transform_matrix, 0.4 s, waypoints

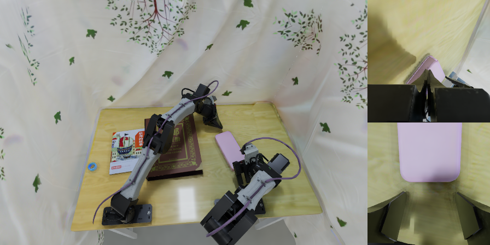R 142 -283 26, 63 19 -75, 28 -96 -1, 80. L 387 -212 43, -11 -75 -65, -8 -64 76, 0. Camera -169 -17 908, 56 -1 -83, -6 -100 -3
right matrix: 0.724 0.281 0.630 0.142 0.208 -0.960 0.189 -0.283 0.658 -0.006 -0.753 0.026; gripper: 0.080
left matrix: 0.991 -0.079 -0.111 0.387 -0.136 -0.645 -0.752 -0.212 -0.012 0.760 -0.650 0.043; gripper: 0.000

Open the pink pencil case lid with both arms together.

right matrix: 0.718 0.280 0.637 0.144 0.205 -0.960 0.191 -0.283 0.665 -0.007 -0.747 0.027
left matrix: 0.990 -0.059 -0.129 0.382 -0.136 -0.654 -0.745 -0.210 -0.040 0.755 -0.655 0.033
